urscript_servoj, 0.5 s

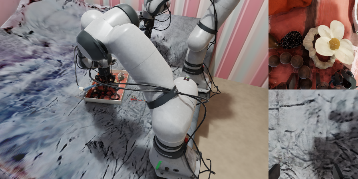R joints -6 -20 -16 -153 -7 133 -22, 370 -448 214, 0 0 -100, 11 -99 0, 89. L joints -2 43 -33 -108 36 140 9, 515 -37 21, -1 0 -100, -91 -42 1, 39. Camera -21 701 767, 30 -69 -66, -91 -40 0
servoj([-0.1041, -0.3486, -0.2715, -2.6645, -0.1281, 2.3221, -0.3898]) # right
rq_move(1) # right
servoj([-0.0276, 0.7543, -0.5773, -1.8930, 0.6203, 2.4481, 0.1539]) # left
rq_move(145) # left

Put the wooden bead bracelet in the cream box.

rq_move(0) # right
servoj([0.0732, 0.5510, -0.6892, -1.9741, 0.4799, 2.3475, 0.2412]) # left
rq_move(29) # left
